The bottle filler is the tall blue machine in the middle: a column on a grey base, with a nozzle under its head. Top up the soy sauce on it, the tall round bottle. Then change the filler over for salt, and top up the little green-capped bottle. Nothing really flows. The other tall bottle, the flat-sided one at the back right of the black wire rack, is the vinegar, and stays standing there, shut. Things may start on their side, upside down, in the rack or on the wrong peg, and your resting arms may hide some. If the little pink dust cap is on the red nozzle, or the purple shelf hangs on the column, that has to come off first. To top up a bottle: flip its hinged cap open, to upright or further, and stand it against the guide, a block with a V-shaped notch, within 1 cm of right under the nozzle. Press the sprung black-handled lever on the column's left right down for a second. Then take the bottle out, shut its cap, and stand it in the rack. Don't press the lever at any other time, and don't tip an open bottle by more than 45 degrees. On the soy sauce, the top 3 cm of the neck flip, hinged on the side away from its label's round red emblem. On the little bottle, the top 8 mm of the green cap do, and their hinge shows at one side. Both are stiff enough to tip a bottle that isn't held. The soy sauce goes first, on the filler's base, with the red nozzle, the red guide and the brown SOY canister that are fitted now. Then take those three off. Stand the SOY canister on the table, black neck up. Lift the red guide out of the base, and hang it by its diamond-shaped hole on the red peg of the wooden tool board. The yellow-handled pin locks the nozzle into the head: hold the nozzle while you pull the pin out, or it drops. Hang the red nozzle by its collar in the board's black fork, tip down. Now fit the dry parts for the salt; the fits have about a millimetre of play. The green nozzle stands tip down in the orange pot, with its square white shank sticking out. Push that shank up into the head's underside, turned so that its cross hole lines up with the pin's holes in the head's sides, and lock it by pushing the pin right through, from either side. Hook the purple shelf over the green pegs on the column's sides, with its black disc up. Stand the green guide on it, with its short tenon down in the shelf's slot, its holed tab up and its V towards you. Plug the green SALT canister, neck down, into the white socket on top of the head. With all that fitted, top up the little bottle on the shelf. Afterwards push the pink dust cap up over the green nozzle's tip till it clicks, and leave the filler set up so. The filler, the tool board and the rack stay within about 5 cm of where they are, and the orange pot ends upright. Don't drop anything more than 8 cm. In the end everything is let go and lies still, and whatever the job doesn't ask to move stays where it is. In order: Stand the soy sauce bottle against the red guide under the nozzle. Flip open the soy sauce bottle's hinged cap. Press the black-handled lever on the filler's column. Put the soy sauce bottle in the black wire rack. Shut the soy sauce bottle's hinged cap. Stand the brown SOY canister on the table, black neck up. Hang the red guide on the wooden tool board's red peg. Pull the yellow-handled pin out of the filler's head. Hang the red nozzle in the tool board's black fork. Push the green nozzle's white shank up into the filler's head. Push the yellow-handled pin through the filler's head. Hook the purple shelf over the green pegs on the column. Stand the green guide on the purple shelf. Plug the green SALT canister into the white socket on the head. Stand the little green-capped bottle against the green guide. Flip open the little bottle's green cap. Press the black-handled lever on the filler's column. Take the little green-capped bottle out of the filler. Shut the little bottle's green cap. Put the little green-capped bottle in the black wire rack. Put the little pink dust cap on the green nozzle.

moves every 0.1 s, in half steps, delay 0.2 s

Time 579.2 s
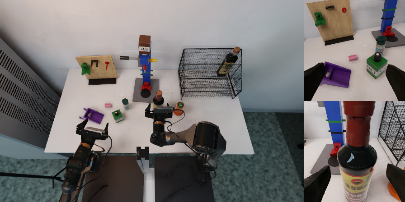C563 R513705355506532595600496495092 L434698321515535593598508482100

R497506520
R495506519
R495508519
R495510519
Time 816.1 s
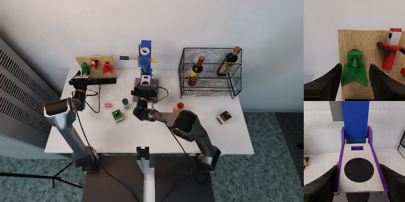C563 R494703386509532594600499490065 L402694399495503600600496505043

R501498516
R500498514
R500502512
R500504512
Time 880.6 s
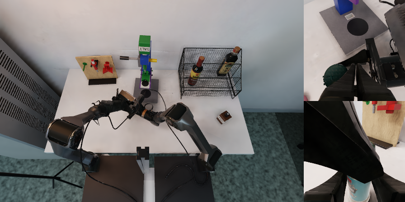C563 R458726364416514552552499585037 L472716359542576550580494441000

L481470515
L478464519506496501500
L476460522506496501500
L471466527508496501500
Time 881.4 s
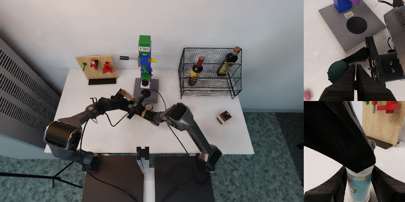C563 R458726364416514552552499585037 L471713358544578544578490438000

L427476548513488506500
L424480550513486508500
L422484553514484511500
R504502499 L426486552514482513500
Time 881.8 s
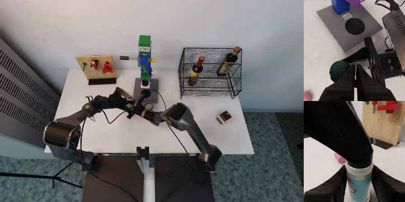C563 R458726364416514552552500585038 L469711358549576542576486436000

R504502499 L431490549514482515500
R504504499 L435492546514482515500
R505504497 L440494542514482515500
R505504497 L451482538512482514500
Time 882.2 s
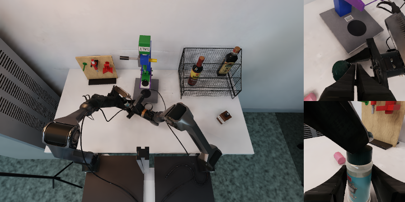C563 R458726364416514553553501585038 L467710360550576542575486436000

R505504495 L464470532512482514500
R505504495 L471464529512482512500
R505504495 L479460527512486510500
R505504497 L493462517509492506500
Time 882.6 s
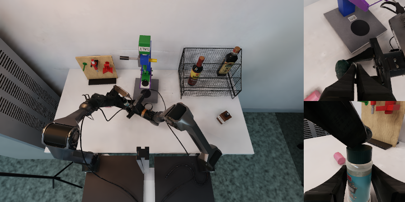C563 R458726364416514553553501585038 L464709361544577546579491439000

R503504496 L502464513508496501500
R501504496 L503470509508498501500
R500504498 L503476507506500499500
L501480506506500499500
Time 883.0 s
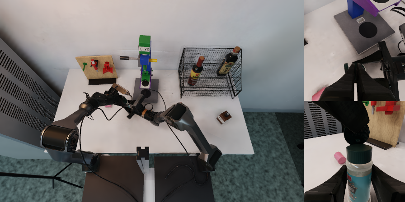C563 R458726364416513552553500585038 L463707363540578548581494442000

L501480508506500499500
L501480508506500499500
L501480508506500499500
L501484506
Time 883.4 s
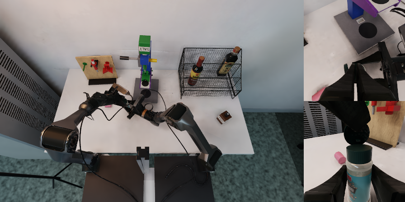C563 R458726364416513552553500585038 L463706363540577549581494442000

L499490504
L500494502
hold
hold
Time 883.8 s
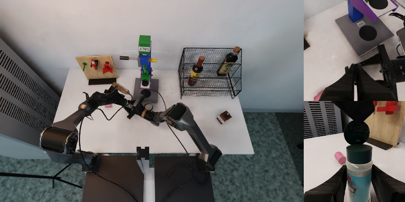C563 R458726363416513552553500585038 L463704364541576550581495442000

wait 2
L504504501
L508508499
L512512500
L514514498
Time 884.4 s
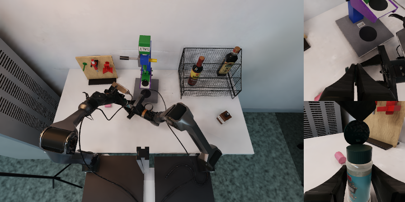C563 R458726363416513552552500585038 L464704364541576551581496442000

L511520498
L507528495
L505534495
L505536493494500501500
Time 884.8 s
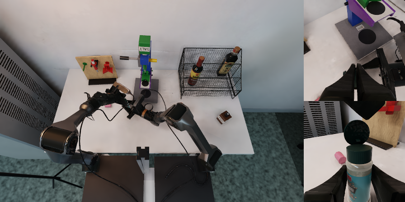C563 R458726363416513552552500585038 L466704365541574553581497442000

L503536494494500501500
L499536494494498501500
L499534494494498501500
L493530495494498501500
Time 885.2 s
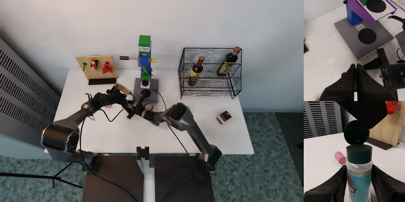C563 R458726363416513552552500585038 L466706365541574553581497442000

L489526496494500501500
L485524495494500501500
L483522495492500501500
L483522495492500501500
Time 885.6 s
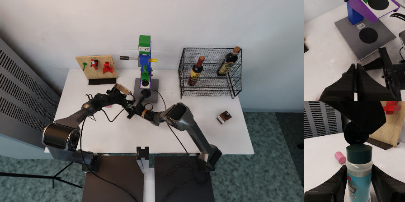C563 R458726363416514552552500585038 L465707366540574554581498442000

L482520497492500499500
L485520495492502499500
L485522495492502501500
L486522498492500499500
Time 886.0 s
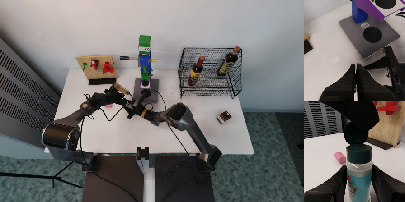C563 R458726363416514552552500585038 L461707366539575554582498442000

L486520500492500499500
L490518498494502499500
L494516497494502499500
L499516496
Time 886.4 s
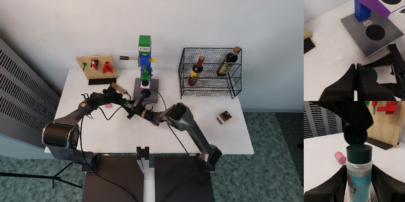C563 R458726363416514552552500585038 L459708367539575553582498443000

L501516496494500497500
L501516494494500497500
L501514494494500497500
L501514494494500499500
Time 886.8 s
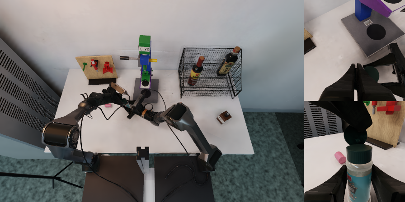C563 R458726363416514552552500585038 L459709367539575553582498442000

L503510494
L501508494
L501504496
L501502496
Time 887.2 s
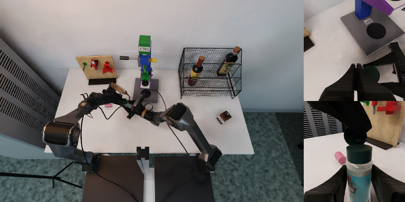C563 R458726363416514552552500585038 L459710367540576552582496443000

hold
hold
hold
hold
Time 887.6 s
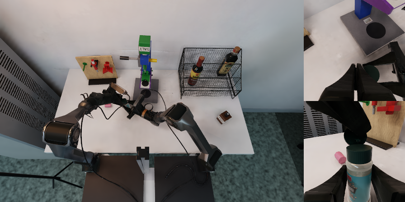C563 R458726363416514552552500585038 L459710367540576551582496442000

L507498497
L511496496
L519488493
L528478491
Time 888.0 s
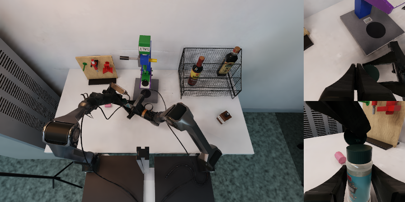C563 R458726363416514552552500585038 L460710366540576551582496442000

L522464492
L511452496
L502452500508498499500
L502454502508498499500
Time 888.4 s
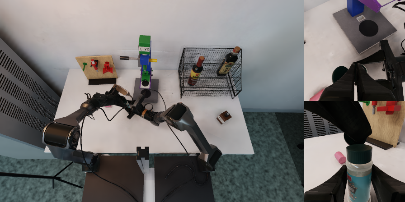C563 R458726363416514552552500585038 L463709363540578548581494442000

L503464505507500497500
L505470507507500497500
L505476509506500499500
L505476509506500499500
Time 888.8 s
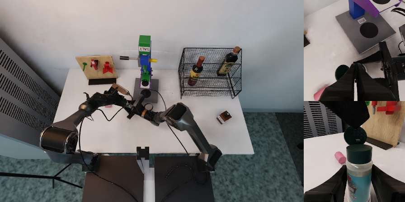C563 R458726363416514552552500585038 L463706362539578549582495443000

L505476509506500499500
L505478509507502497500
L503482507506500499500
L501490504
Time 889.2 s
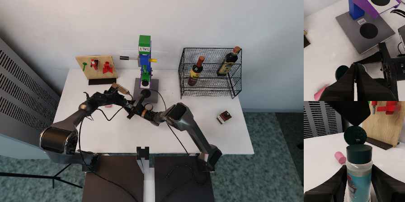C563 R458726363416514552552500585038 L463704363539577550582495443000

L501494504
hold
hold
hold
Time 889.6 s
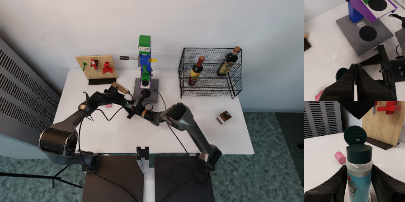C563 R458726363416514552552500585037 L464703363540576551581496442000

hold
R500478500 L500476524510492502500
R500458500 L502452549518486501500
R504436501503500507490 L500426579530476501500
R505412505509502516490 L500412595539470499500
R527380519516506525490 L498410603541470495500
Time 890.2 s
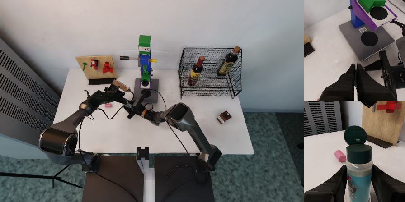C563 R459725363416518552552500585037 L465695371536570561586501448000

R549354531521510530490 L498412605542470491500
R572344541521514530490 L498416607541474487500
R584344543519516530490 L500416608542476483500
R583358537516516525490 L498420605540482481500
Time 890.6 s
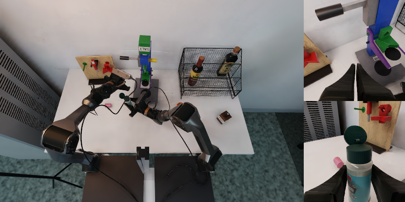C563 R466713365418512556556499583037 L465681385529555579592507461000

R580370532517514521490 L497428597538486478500
R551402521515508517490 L499452567527494484500
R535424518512506514490 L499470551520500487500
R524438516510506512490 L496482544516502489500
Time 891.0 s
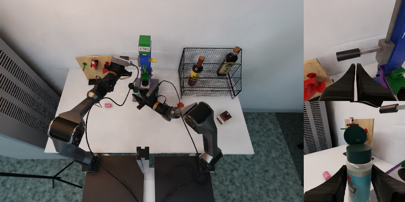C563 R479698371422505563563500578037 L466669399526535590595504471000

R522442516510506512490 L497486542514502490500
R522442516510504512490 L498488536512500490500
R518444515510504512490 L499490528511500494500
R515448517510504512490 L498494526512502492500
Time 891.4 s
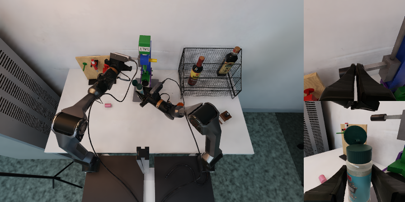C563 R482695373424504565565500576037 L465666405528527592595501470000

R511452518512504510490 L496498526510502492500
R511452520512504510490 L496500526510504492500
R509452520512504510490 L498500522509504493500
R505452515512502510490 L499500518509504493500
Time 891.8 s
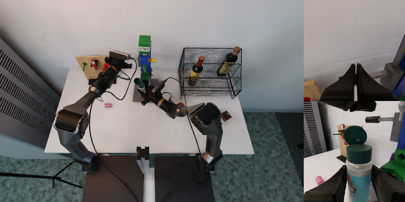C563 R485695375426504567567500575037 L465665408531522593595498469000

R500450512512500512490 L498502514507506493500
R498450510512500512490 L496502510505504495500
R498450510512500512490 L497502508
R498450510512500512490 L499506506
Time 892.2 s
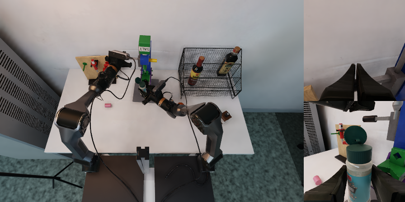C563 R486695375426505567567500574037 L465665410533518593594496467000

R498450510512500512490 L497506506
R499454508512500510490 L497506506
R499462504510500510490 L497504506
R500476502507500505490 L497502504
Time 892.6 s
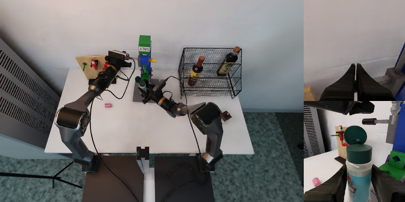C563 R485691377426500567567500574037 L465665410534517593594496467000

R500490500
hold
hold
hold
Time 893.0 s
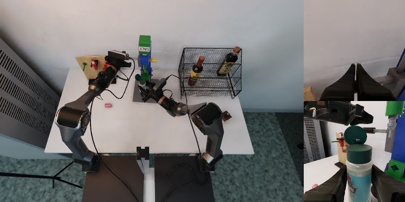C563 R485689377426497567567500574037 L465666410533517593594496467000

R504502515
R509504532
R511506542
R511518542
R507524532
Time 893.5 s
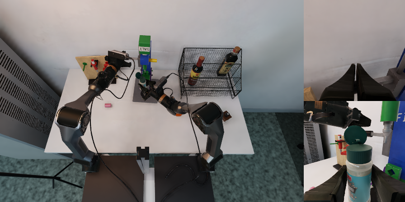C563 R487686381426495567567499574037 L465665410534517593594496467000

R506526525
R504526521497500495490
R504524521497500495490
R505524519495500495490
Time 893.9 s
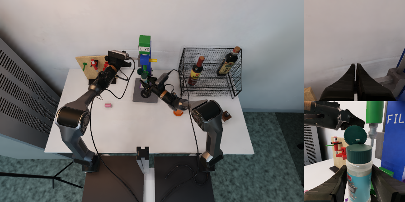C563 R488686385426494567567499574037 L465665410534517593594496467000

R504522515494500497490
R504526515494500497490
R504530515495500495490
R502530513495500495490
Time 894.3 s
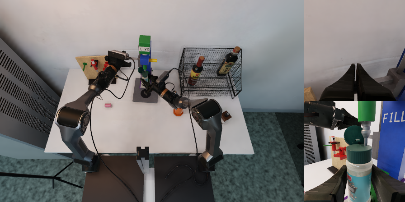C563 R489687388426494567567498574037 L465665410534517593594496467000

R501526508494500497490
R499524504
R500520502
R500518502
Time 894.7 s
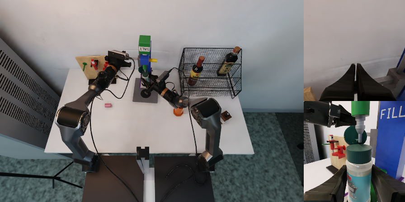C563 R489688389426494567567499574037 L465665410534517593594496467000

R500518502496500497521
R500518502496500497521
R500516502496500497515
R500514500
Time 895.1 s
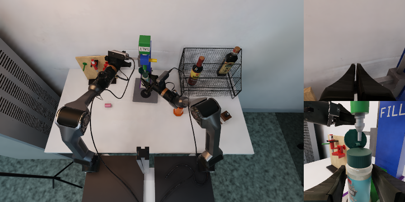C563 R489689389426495567567499574056 L465665410534517593594496467000

R500510500
R500508500
R500506500
R500504500
